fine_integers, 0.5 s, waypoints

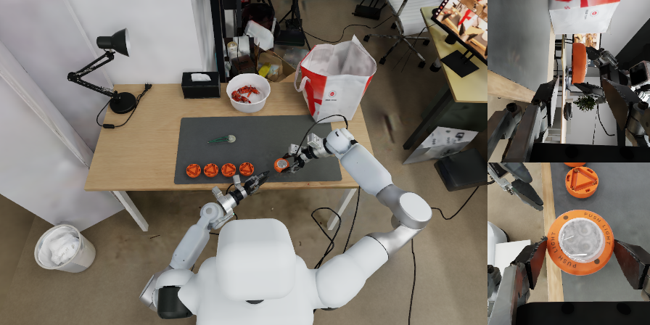R 548 -164 109, 9 64 -76, 99 -15 0, 67. L 502 -91 107, 57 -82 0, 0 0 100, 48. Camera -110 22 1262, 51 -1 -86, -4 -100 -1
54844,-16412,10887,-19593,-16876,-7197,6733,50227,-9133,10716,15207,4775,4803,4755

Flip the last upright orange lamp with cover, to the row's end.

54680,-16222,10909,-19557,-16909,-7192,5664,53241,-14108,11210,15171,4767,4803,4786
